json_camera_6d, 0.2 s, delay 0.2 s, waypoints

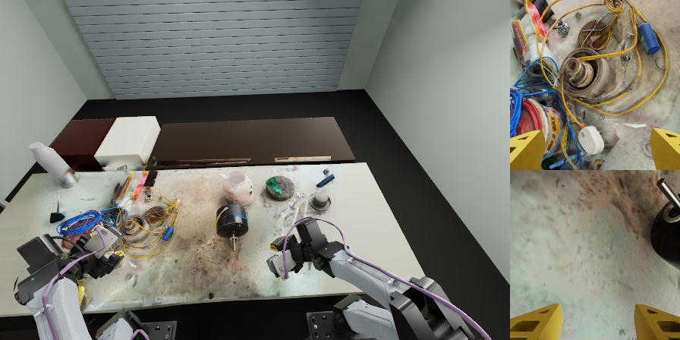R 73 293 779, -66 32 68, -41 -91 3, 44. L -449 235 690, 3 -7 100, 80 60 2, 67. Camera 847, -1 -67 -75
{"right": {"position": [0.073, 0.293, 0.779], "rotation": [-0.630, 0.258, -0.733, -0.407, -0.913, 0.028], "gripper": 0.044}, "left": {"position": [-0.449, 0.235, 0.690], "rotation": [0.603, -0.794, -0.071, 0.797, 0.604, 0.018], "gripper": 0.067}}

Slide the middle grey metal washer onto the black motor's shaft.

{"right": {"position": [0.102, 0.306, 0.766], "rotation": [-0.646, -0.242, -0.724, -0.192, -0.866, 0.461], "gripper": 0.044}, "left": {"position": [-0.455, 0.328, 0.748], "rotation": [0.662, -0.729, -0.175, 0.743, 0.669, 0.027], "gripper": 0.046}}
